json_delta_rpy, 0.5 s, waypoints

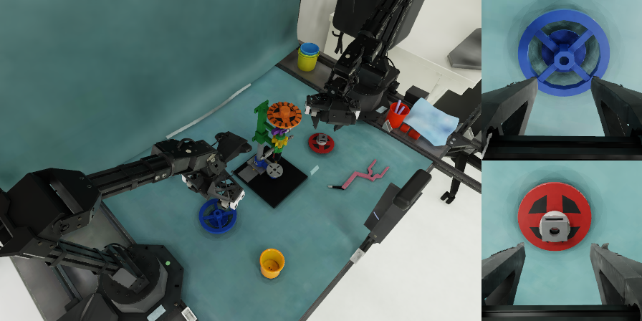R -24 -211 96, 0 3 -100, 78 63 2, 52. L 9 209 107, 0 -7 -100, -97 -23 2, 45. Camera -332 450 824, 43 -42 -80, -69 -72 0

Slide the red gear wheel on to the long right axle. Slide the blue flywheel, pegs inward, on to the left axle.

{"right": {"position": {"x": -0.5, "y": -4.8, "z": -15.7}, "rotation": {"roll": -2.5, "pitch": -0.2, "yaw": -0.1}, "grip": 0.80}, "left": {"position": {"x": -1.1, "y": 0.1, "z": -22.8}, "rotation": {"roll": 2.8, "pitch": -0.1, "yaw": 0.1}, "grip": 0.69}}
